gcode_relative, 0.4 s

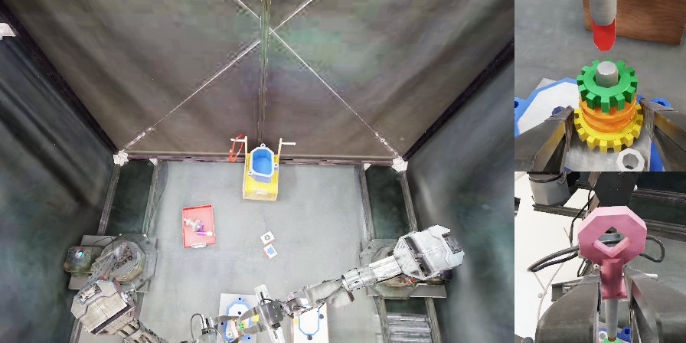R -192 56 230, -36 91 -23, 93 37 0, 14. L -196 62 59, 36 -88 -30, -93 -38 -1, 45. Camera -167 16 1135, 44 0 -90, 2 -100 1

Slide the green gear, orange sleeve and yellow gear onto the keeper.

T1 G91 G1 X-1.0 Y0.0 Z-2.4 A0.0 B0.0 C0.0 S0.0
T2 G91 G1 X0.7 Y-0.2 Z0.0 A0.0 B0.2 C0.1 S30.3
